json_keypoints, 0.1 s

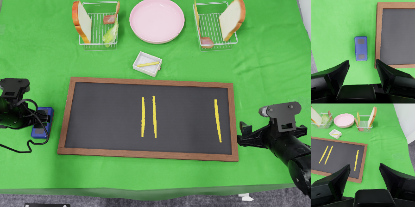R 246 -268 183, 68 10 -73, 15 -99 0, 79. L 285 361 100, 19 -2 -98, -6 -100 1, 71. Camera 13 6 871, 39 -1 -92, -1 -100 1
{"right": {"points": [164.7, -280.5, 269.9, 239.1, -219.4, 182.8, 253.7, -317.2, 182.8]}, "left": {"points": [262.8, 363.6, 218.1, 282.8, 315.6, 100.7, 287.9, 406.9, 99.9]}}

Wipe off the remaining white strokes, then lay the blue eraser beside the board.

{"right": {"points": [164.5, -280.5, 269.7, 239.0, -219.0, 182.8, 253.7, -317.6, 182.7]}, "left": {"points": [262.7, 364.5, 229.1, 284.2, 316.7, 111.7, 288.7, 408.8, 111.2]}}
